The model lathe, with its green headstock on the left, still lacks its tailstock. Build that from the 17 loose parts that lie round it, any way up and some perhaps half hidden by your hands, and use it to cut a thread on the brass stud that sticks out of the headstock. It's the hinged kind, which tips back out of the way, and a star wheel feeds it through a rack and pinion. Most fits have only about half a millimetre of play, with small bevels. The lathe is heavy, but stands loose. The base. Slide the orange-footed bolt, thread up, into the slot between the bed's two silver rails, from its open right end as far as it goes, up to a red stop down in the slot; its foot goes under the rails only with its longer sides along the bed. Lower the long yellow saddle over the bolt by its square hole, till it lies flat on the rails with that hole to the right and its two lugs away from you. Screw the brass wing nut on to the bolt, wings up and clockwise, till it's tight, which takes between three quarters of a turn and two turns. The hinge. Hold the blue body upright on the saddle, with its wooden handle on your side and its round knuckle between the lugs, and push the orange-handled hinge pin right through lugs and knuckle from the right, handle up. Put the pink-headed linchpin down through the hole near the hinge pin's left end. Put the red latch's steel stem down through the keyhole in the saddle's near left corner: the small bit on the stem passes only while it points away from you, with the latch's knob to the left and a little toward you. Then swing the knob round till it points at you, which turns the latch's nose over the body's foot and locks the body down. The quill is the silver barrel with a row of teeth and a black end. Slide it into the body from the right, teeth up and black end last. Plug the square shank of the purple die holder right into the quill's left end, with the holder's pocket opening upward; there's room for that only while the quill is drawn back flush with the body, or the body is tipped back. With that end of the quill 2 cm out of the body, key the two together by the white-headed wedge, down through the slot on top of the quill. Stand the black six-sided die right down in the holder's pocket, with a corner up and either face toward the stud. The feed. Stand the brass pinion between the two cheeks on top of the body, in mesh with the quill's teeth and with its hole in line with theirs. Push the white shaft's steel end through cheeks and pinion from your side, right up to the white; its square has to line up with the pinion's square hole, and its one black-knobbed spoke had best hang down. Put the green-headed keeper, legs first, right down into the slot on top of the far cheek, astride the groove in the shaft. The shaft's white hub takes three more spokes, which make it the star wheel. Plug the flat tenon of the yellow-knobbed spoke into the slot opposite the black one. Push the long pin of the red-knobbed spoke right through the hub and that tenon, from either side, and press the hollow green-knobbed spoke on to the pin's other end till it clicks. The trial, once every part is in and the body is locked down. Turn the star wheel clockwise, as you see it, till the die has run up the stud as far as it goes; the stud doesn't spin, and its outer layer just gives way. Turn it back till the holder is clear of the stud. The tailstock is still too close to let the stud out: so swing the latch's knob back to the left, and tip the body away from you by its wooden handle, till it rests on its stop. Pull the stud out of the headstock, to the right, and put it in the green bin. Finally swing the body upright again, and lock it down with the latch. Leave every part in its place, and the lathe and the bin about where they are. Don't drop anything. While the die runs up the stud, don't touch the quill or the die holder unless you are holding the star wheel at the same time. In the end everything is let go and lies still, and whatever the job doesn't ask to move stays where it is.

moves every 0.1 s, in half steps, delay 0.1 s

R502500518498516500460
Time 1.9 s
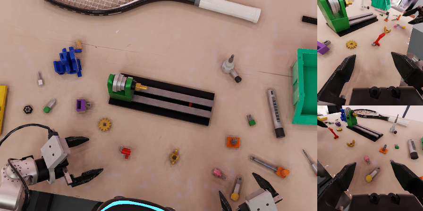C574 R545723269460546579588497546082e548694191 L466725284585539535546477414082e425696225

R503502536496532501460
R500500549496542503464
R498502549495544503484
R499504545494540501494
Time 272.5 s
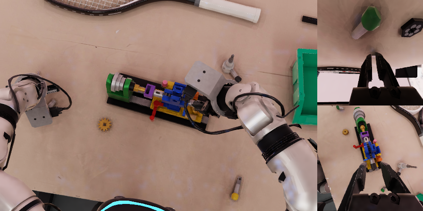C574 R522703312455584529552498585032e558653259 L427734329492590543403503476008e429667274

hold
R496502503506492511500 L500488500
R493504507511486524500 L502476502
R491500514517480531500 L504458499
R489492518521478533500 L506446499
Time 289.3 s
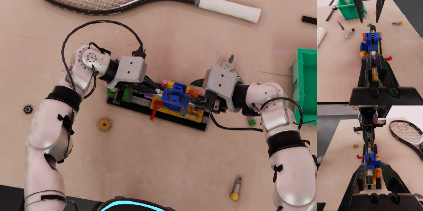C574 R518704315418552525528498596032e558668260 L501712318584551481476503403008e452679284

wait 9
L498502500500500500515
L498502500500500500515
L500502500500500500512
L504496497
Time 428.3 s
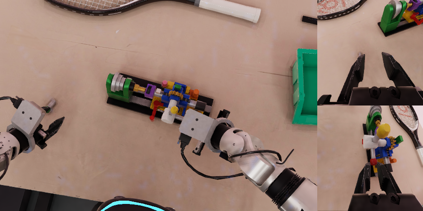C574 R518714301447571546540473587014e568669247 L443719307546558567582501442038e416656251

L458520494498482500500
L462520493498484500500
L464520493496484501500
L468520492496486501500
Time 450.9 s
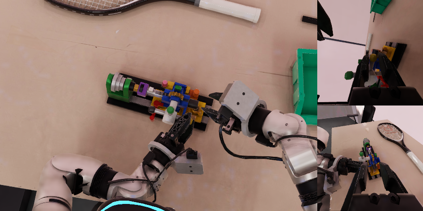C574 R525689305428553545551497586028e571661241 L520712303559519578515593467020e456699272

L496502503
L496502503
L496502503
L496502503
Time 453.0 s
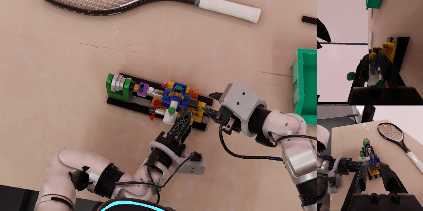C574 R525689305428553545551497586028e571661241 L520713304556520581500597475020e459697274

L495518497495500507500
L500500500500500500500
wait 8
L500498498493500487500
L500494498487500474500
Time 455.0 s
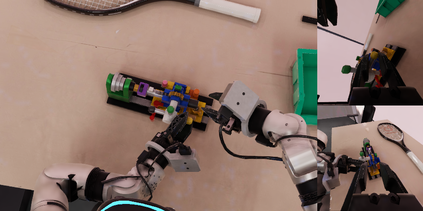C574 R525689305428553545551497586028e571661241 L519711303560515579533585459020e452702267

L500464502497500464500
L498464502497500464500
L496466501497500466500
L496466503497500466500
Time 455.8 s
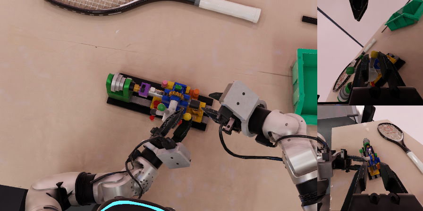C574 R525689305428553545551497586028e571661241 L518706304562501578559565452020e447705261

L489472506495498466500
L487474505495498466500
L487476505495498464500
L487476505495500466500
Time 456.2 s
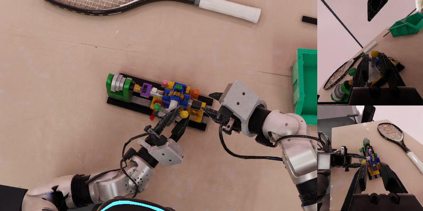C574 R525689305428553545551497586028e571661241 L515703305561493579571550450020e444706258

L485478507495498466500
L485478505493498465500e498508478
L485480505493498467500e500510478
L485480505493498467500
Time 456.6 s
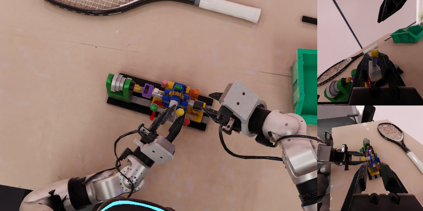C574 R525689305428553545551497586028e571661241 L513702305559487580578534448020e443707255

L483482507495500466500
L485484505493500467500
L483486506493498465500
L483488506491498465500
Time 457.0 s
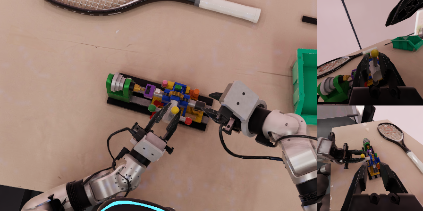C574 R525689305428553545551497586028e571661241 L511701306557481580582521447020e443708252

L483488506493498465500
L489488504495498476500
L494490501497498486500
L498490498501500494500
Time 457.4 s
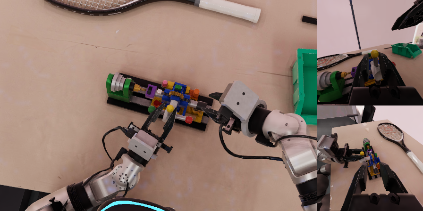C574 R525689305428553545551497586028e571661241 L509700307553477581585507447020e443708250

L498492498501500494500
L498492498501500494500
L498492500
L498494500
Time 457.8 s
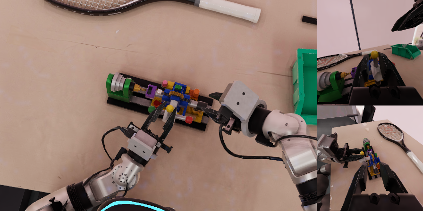C574 R525689305428553545551497586028e571661241 L508700307553475581585506447020e443708250

L500496500
L502494498
L502496498
hold
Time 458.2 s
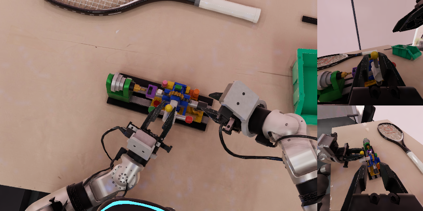C574 R525689305428553545551497586028e571661241 L508700307552475582585505447020e443708250

hold
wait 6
L500504500
L500504500498500500507
L500502500498500500507
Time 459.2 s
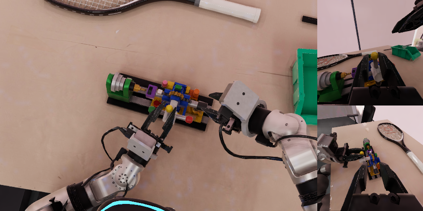C574 R525689305428553545551497586028e571661241 L508699307552475581585505447021e443708250

L500502500498500500505
hold
hold
hold
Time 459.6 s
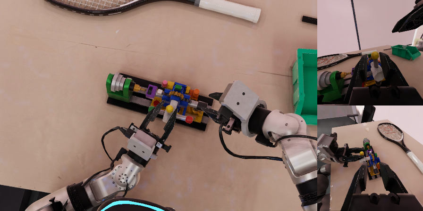C574 R525689305428553545551497586028e571661241 L508700307552475582585505447027e443708250

L492502489
L485504478
L471502469498500502500
L458498466498500502500
L441494481491498506500
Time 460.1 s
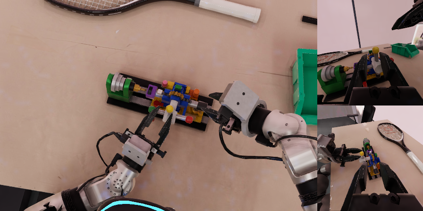C574 R525689305428553545551497586028e571661241 L505702303552478582585504447027e439707247

L429494500483498507500
L437492513481498506500
L453520511475496509500
L465544509470494512500
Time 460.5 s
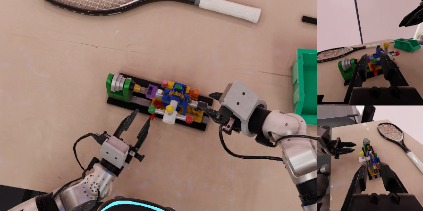C574 R525689305428553545551497586028e571661241 L494702303552489584585504448027e430702244

L484566503468494515500
L500564500476496511500
L510558498481496508500
L506550499485498509500
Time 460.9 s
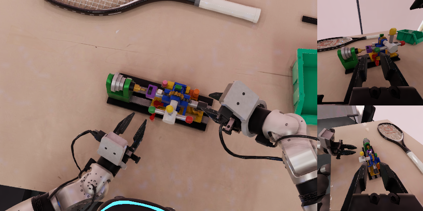C574 R525689305428553545551497586028e571661241 L492710303551505586586501449027e429701243

L508540498489498508500
L510532498493498505500e516514491
L510528498495498505500e516514491
L506522499497498505500
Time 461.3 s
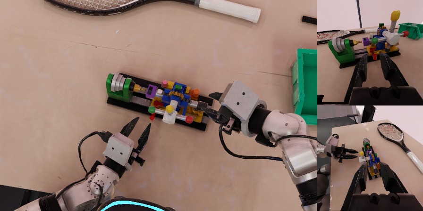C574 R525689305428553545551497586028e571661241 L495717302550513586587498450027e432703243

L502518502499500506500
L504518499
L506518499499500506500
L506516499
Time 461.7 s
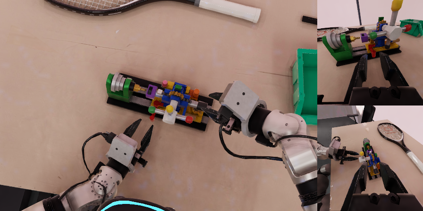C574 R525689305428553545551497586028e571661241 L495720302549515586587499450027e433705242

L504510499
L500508500
hold
hold
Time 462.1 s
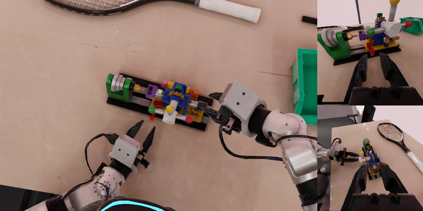C574 R525689305428553545551497586028e571661241 L497721302550516585587500450027e434705242

hold
hold
hold
hold
hold
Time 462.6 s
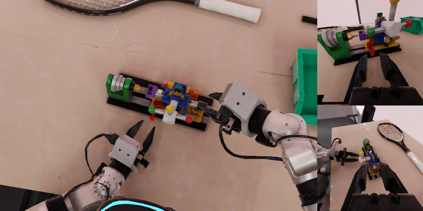C574 R525689305428553545551497586028e571661241 L496722302549516586587501450027e434705242

L504500507
L507502517
L505502515
L503506514
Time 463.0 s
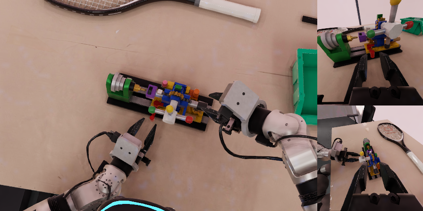C574 R525689305428553545551497586028e571661241 L497721304549515586587502450027e435706244

L503506514
L506506517
L506506517
L504506518
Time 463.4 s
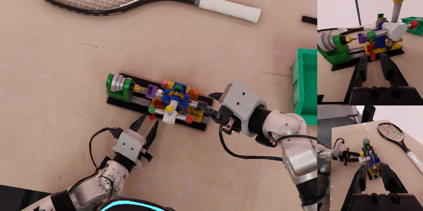C574 R525689305428553545551497586028e571661241 L499722306549515586587502450027e437706245

L504506518
L502504512
L499502506498498498488
L498502502498498498488
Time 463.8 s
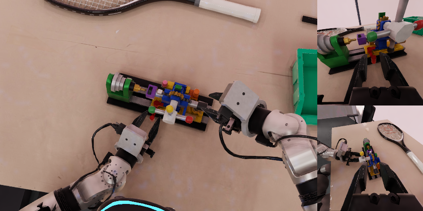C574 R525689305428553545551497586028e571661241 L499722308549515586587502450022e438707247

L498502502498498498493
hold
hold
hold
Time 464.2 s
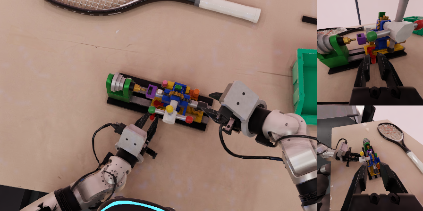C574 R525689305428553545551497586028e571661241 L499722308549515586587501450016e438707247

hold
hold
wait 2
L498500500500506500500
L496498503500512498500
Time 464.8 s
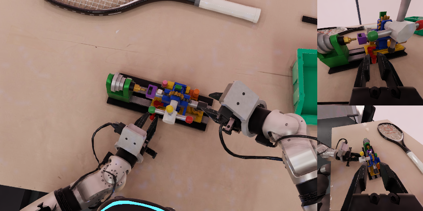C574 R525689305428553545551497586028e571661241 L499722308549516586587501450016e438707247

L493498504500518498500
L491496506502518498500
L489496506502520498500
L491494506502520498500
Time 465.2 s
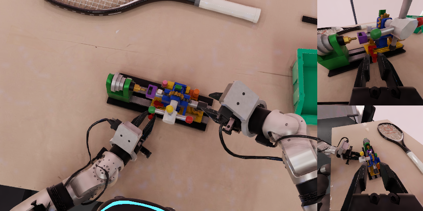C574 R525689305428553545551497586028e571661241 L498723308557516580581501442016e435705248

L489494508502518498500
L491494508502518498500
L490496510502518500500
L488496513502518500500
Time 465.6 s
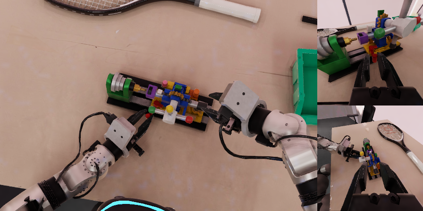C574 R525689305428553545551497586028e571661241 L497723309567516573574500433016e432702249

L488496513502518500500
L488494513502518500500
L489494515500518500500
L489494516500518500500
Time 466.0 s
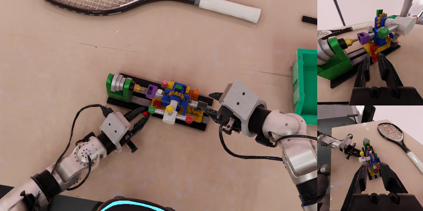C574 R525689305428553545551497586028e571661241 L495723310576517563564500423016e430700252

L489496516502518500500
L489496516502518500500
L489496516502516500500
L489494518502516500500
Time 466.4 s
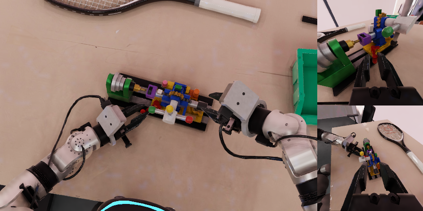C574 R525689305428553545551497586028e571661241 L495723312582517554555500417016e430698255

L489494518502516500500
L489494518502518500500
L491494514502510500500
L492494512
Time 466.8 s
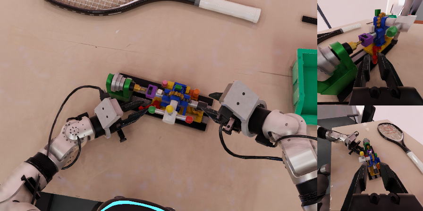C574 R525689305428553545551497586028e571661241 L494723313588517545545500411016e431698258

L493494507
L494492509
L496490509
L496492509
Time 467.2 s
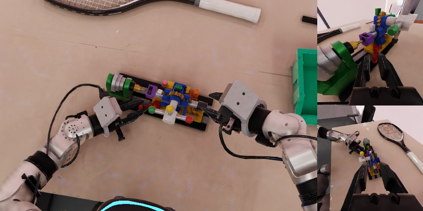C574 R525689305428553545551497586028e571661241 L494723313588517544544500410016e432697259

L495494507
L497496505
L498496502
hold
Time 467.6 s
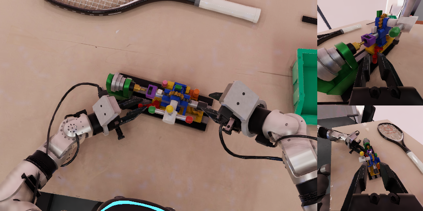C574 R525689305428553545551497586028e571661241 L494723314588516544545500411016e432697259

hold
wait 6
R519498494513498491500 L500502500
R538498488525498483500 L500504500
R542506485536496474500 L500504500498500500507
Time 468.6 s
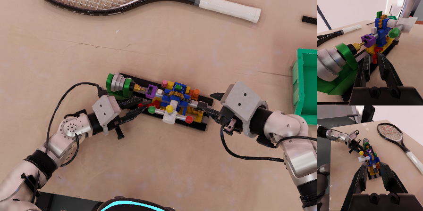C574 R529689304430553548552492585028e571661239 L493722314588516544545501411016e431697259

R528510488540492474500 L500504500498500500507
R516516491542492473500 L493500493498500500505
R513522491542492473500 L484498489
R505530493541492471500 L470492484
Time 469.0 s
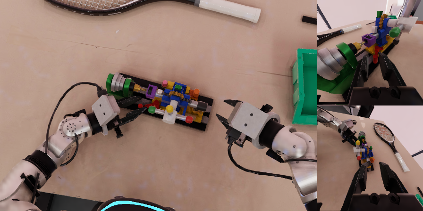C574 R533692302437551558546465582028e573660233 L492722314588517544545500411022e430696258

R501536494541494471500 L463488479
R495542495541494471500 L473474477505504487500
R491548494539494472500 L489462478509506476500
R481554496539494472500 L498456480512508467500
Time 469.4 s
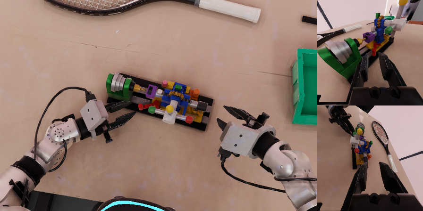C574 R534700302443546568536440571028e573663231 L488719310590511543543499410022e427695255

R475558495537492472500 L496458480512508467500
R471560496536494474500 L496474489508504478500
R473558495530494476500 L495488495504502489500
R475552495525496481500 L495500497
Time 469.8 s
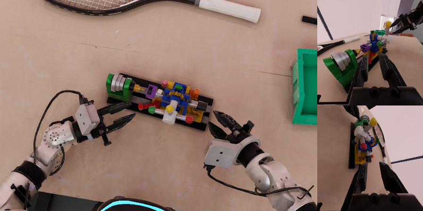C574 R529709302447539575524422557028e573669232 L487713308592496540540498408022e428697253

R485532495516498487500e496534501 L497504496
R487528496510498490500e496530499 L498504498
R490520500510498490500 L498506498
R484516503511498492500 L500504498
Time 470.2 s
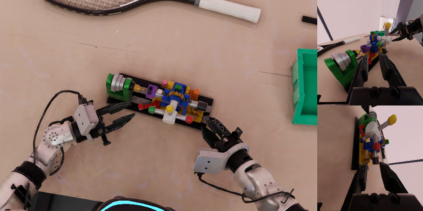C574 R526714301448536577519417552028e572675233 L487713308592496540540498408022e428697253

R490520500507500493500
R489522496503498495500
R489522496503498495500
R489520494505498495500
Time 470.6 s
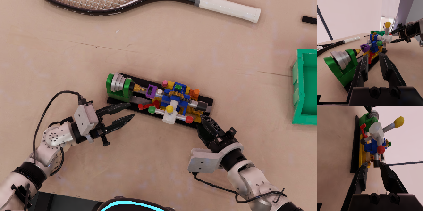C574 R524716302449534579516414548028e571678234 L487714308592496540540497408022e428697253

R487520495505498495500
R493516493
R495510495
R496508493
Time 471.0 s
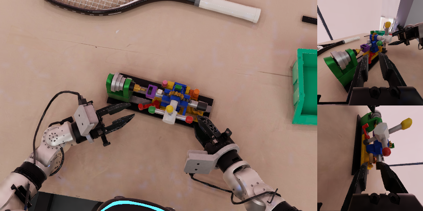C574 R523719302449532580514412545028e570680235 L487714308592496540540497408022e428697253

R496506493
R496506493
R495506493
R495504495
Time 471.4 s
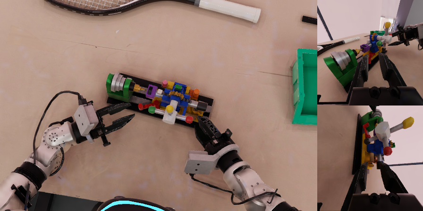C574 R523719302449533580514412545028e570680235 L487714308592496540540497408022e428697253

R495502497
R497500496
hold
hold
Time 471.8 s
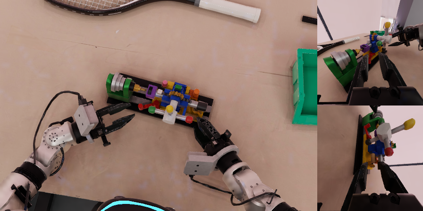C574 R522719301449533579514412545028e570680235 L487714308592496540540497408022e428697253

hold
hold
R496504509500502500495
R491506518500502500495
R493506516
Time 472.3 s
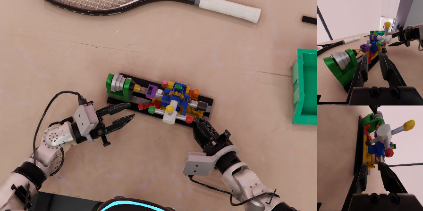C574 R521720302449533579515412546024e570681235 L487714308592496540540497408022e428697253

R497506517
R495506517
R494506520
R495504517
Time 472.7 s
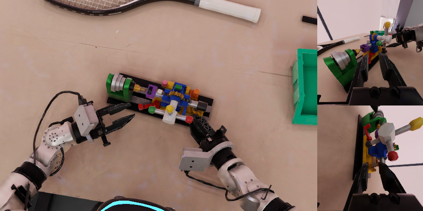C574 R520721304449533579515412546024e568683237 L487714308592496540540497408022e428697253

R495504517
R493504518
R495504515
R498500511502500498490
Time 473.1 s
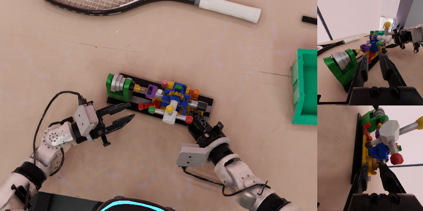C574 R519722307449533579515412546024e567684239 L487714308592496540540497408022e428697253

R502498508502500498490
R501498506502500498494
R501498504
R499498504
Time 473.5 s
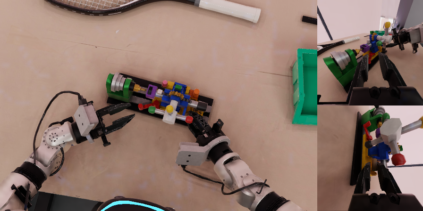C574 R519722307449533580514412545015e567685239 L487714308592496540540497408022e428697253

R499498504
hold
hold
hold
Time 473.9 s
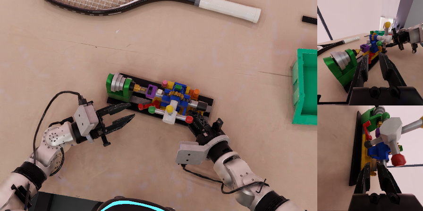C574 R519722308450533580513412545014e567684240 L487714308592496540540497408022e428697253

hold
R500494502493500504500
R503488504485500505500
R503484505481500508500
R503480505479502508500
R502478508482502510500
